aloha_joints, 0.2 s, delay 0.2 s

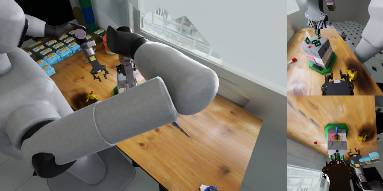R joints 118 33 -113 -109 -51 -51 20, 393 -7 222, 22 34 -91, -83 56 0, 6. L joints -87 67 112 -96 -49 -6 -59, 341 156 110, -14 -76 -64, -98 18 1, 29. Camera 49 -447 735, 45 43 -78, 69 -73 0
[-1.513, 1.163, 1.956, -1.676, -0.853, -0.107, -1.030, 0.41, 2.061, 0.572, -1.973, -1.899, -0.888, -0.882, 0.342, 0.08]

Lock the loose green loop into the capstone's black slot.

[-1.513, 1.163, 1.956, -1.676, -0.853, -0.107, -1.030, 0.41, 2.046, 0.565, -1.980, -1.900, -0.900, -0.866, 0.342, 0.00]
